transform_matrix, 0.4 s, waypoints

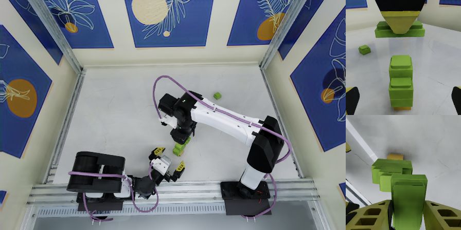R 198 -46 144, 1 1 -100, 83 -56 0, 30. L 131 -1 98, 79 -61 -11, -61 -79 -1, 92. Camera -112 -6 851, 51 0 -86, -2 -100 -1
right matrix: 0.559 0.829 0.010 0.198 0.829 -0.559 0.014 -0.046 0.017 0.001 -1.000 0.144; gripper: 0.030
left matrix: 0.085 -0.613 0.786 0.131 -0.078 -0.790 -0.608 -0.001 0.993 -0.009 -0.115 0.098; gripper: 0.092

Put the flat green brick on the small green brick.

right matrix: 0.607 0.795 0.016 0.179 0.794 -0.607 0.018 -0.043 0.024 0.002 -1.000 0.142; gripper: 0.018
left matrix: 0.086 -0.613 0.786 0.131 -0.078 -0.790 -0.608 -0.001 0.993 -0.009 -0.116 0.098; gripper: 0.093
